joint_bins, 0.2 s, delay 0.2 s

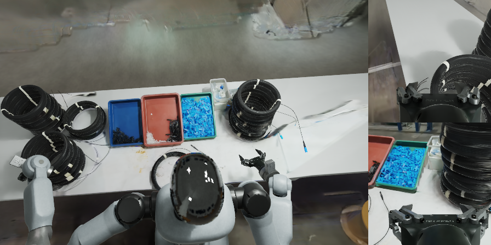R joints -121 73 72 135 21 -32 -37, 302 -350 187, 79 20 -57, 24 -97 0, 102. L joints 147 -30 -111 -100 -123 28 -62, 271 826 298, 26 66 -70, 93 -37 0, 81. Camera -117 31 1371, 48 -2 -88, -8 -100 -2

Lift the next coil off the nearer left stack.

128 128 128 128 128 128 128 255 128 130 137 133 133 121 138 178
